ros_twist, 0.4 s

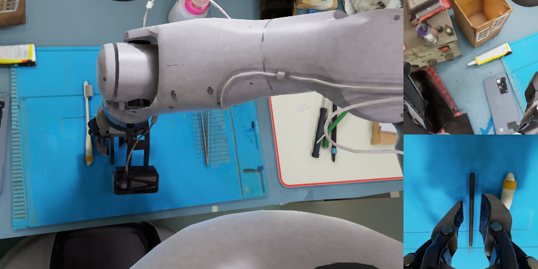R 264 59 20, -23 -1 -97, -1 100 0, 20. L 356 336 219, 78 -24 -58, -29 -96 -1, 121. Camera 141 191 852, 15 -33 -93, -6 -94 33

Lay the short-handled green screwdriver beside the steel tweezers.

right_twist: {linear: {x: 0.014, y: -0.121, z: 0.089}, angular: {x: 0.00, y: 0.00, z: -0.29}}
right_gripper: {position: 0.020}
left_twist: {linear: {x: 0.000, y: 0.000, z: 0.000}, angular: {x: 0.00, y: 0.00, z: 0.00}}
left_gripper: {position: 0.121}
